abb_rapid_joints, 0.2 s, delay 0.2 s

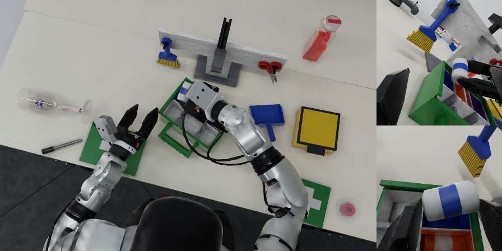R joints -69 -26 50 16 39 32 22, 370 71 93, 39 77 -51, 92 -37 14, 51. L joints 9 34 -5 -27 -73 -1 4, 297 161 111, 97 -25 0, -17 -69 71, 81. Camera 74 -2 940, 25 6 -97, 24 -97 0
T_ROB_R: MoveAbsJ [-68.7,-26.4,50.3,16.2,39.1,32.1,21.6], vmax, fine, tool0;
T_ROB_R: g_MoveTo 50.8;
T_ROB_L: MoveAbsJ [9.2,34.4,-5.2,-27.3,-73.2,-1.1,4.0], vmax, fine, tool0;
T_ROB_L: g_MoveTo 81.2;

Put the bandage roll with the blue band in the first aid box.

T_ROB_R: MoveAbsJ [-69.6,-26.3,50.2,16.2,38.6,31.7,20.9], vmax, fine, tool0;
T_ROB_R: g_MoveTo 10.5;
T_ROB_L: g_MoveTo 81.8;
